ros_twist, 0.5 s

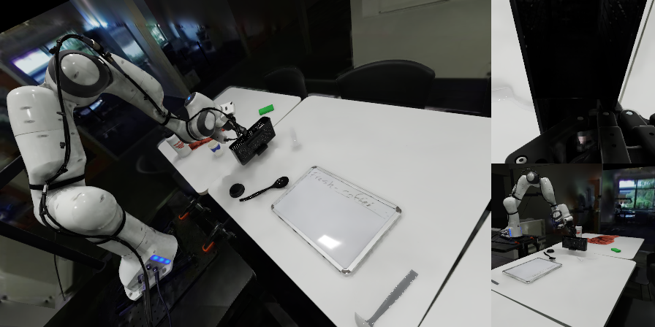R 630 161 154, 44 0 -90, 4 100 2, 4. Camera 224 -607 703, 29 71 -64, 67 -63 -39

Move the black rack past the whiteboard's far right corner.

twist: {linear: {x: -0.005, y: -0.040, z: 0.010}, angular: {x: 0.00, y: 0.00, z: 0.00}}
gripper: {position: 0.000}
